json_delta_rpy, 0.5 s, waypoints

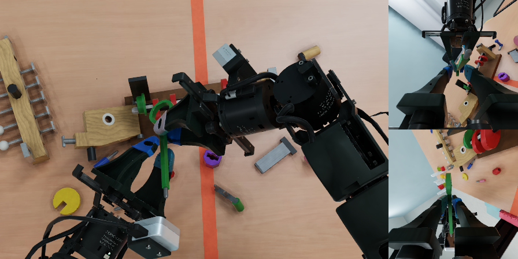R 273 47 172, 2 83 -56, -33 -52 -79, 7. L 243 56 180, 80 -59 6, -33 -53 -78, 21. Camera 40 25 918, 30 -2 -95, -6 -100 0

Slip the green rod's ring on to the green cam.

{"right": {"position": {"x": -0.1, "y": 0.1, "z": 0.0}, "rotation": {"roll": -0.1, "pitch": 0.0, "yaw": 0.0}, "grip": 0.00}, "left": {"position": {"x": 2.1, "y": -2.1, "z": -1.1}, "rotation": {"roll": -0.4, "pitch": 0.1, "yaw": -0.1}, "grip": 0.00}}
